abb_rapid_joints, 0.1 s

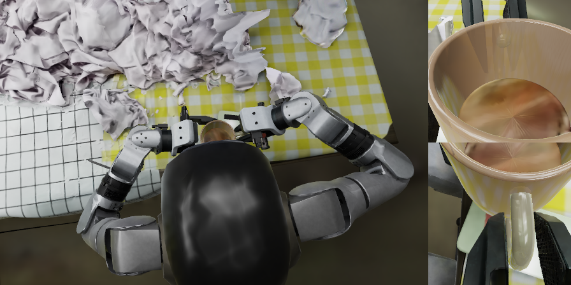R joints -19 -65 18 -36 31 34 58, 178 -70 116, -3 75 -67, 100 3 -2, 16. L joints -18 39 -25 -24 -23 20 -61, 175 -24 123, -10 -95 -28, -99 10 1, 78. Camera 47 11 755, 19 -4 -98, -18 -98 0
T_ROB_R: MoveAbsJ [-19.3,-65.3,17.7,-36.4,31.5,34.4,58.3], vmax, fine, tool0;
T_ROB_R: g_MoveTo 16.2;
T_ROB_L: MoveAbsJ [-18.3,39.4,-24.8,-24.3,-23.5,19.9,-60.6], vmax, fine, tool0;
T_ROB_L: g_MoveTo 77.7;

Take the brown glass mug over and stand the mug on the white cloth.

T_ROB_R: MoveAbsJ [-19.5,-65.4,18.3,-35.9,31.4,34.4,58.6], vmax, fine, tool0;
T_ROB_R: g_MoveTo 40.5;
T_ROB_L: MoveAbsJ [-18.2,39.1,-24.6,-24.0,-23.9,19.2,-61.1], vmax, fine, tool0;
T_ROB_L: g_MoveTo 37.1;
